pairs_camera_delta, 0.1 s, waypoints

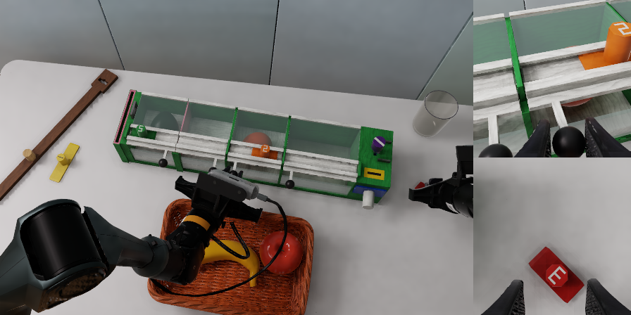R 393 59 927, 0 -9 100, 100 1 0, 37. L -7 34 912, 37 -56 74, 91 36 -19, 18. Camera 939, 0 -41 -91

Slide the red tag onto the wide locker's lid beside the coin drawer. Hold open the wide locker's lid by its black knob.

R: position x=+2 y=-1 z=+1 rotation rx=+0.3 ry=+0.4 rz=+0.8 grip=-1 | L: position x=+0 y=+0 z=+0 rotation rx=+0.0 ry=-0.2 rz=+0.2 grip=-6
